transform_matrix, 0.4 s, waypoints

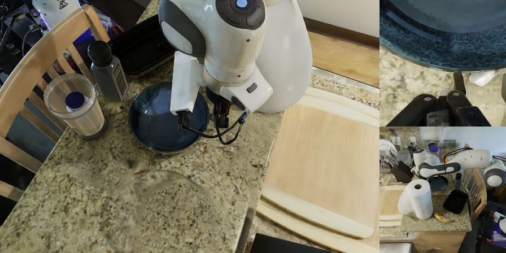R 754 -24 34, -3 6 -100, -61 79 6, 40. Camera 916 -320 641, -29 33 -90, 75 66 0
matrix: -0.789 -0.614 -0.027 0.754 -0.614 0.787 0.058 -0.024 -0.014 0.063 -0.998 0.034; gripper: 0.040

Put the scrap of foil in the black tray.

matrix: -0.781 -0.624 -0.015 0.747 -0.622 0.776 0.105 -0.019 -0.053 0.092 -0.994 0.013; gripper: 0.039
